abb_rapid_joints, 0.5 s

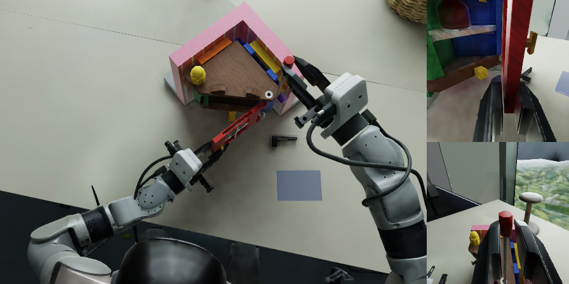R joints -64 -82 38 -9 95 15 19, 363 -86 336, 64 76 0, 76 -64 0, 13. L joints -18 39 -54 -9 -29 -14 14, 297 -6 79, 77 -63 -1, -63 -77 -3, 9. Camera 77 -32 936, 25 5 -97, 20 -98 0
T_ROB_R: MoveAbsJ [-64.4,-81.7,37.8,-8.5,94.9,15.0,18.6], vmax, fine, tool0;
T_ROB_R: g_MoveTo 13.3;
T_ROB_L: MoveAbsJ [-18.0,38.8,-53.6,-8.9,-29.4,-13.5,14.1], vmax, fine, tool0;
T_ROB_L: g_MoveTo 9.0;

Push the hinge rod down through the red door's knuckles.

T_ROB_R: g_MoveTo 0.0;
T_ROB_L: MoveAbsJ [-18.5,38.7,-53.1,-8.7,-30.0,-13.4,14.0], vmax, fine, tool0;
T_ROB_L: g_MoveTo 0.0;
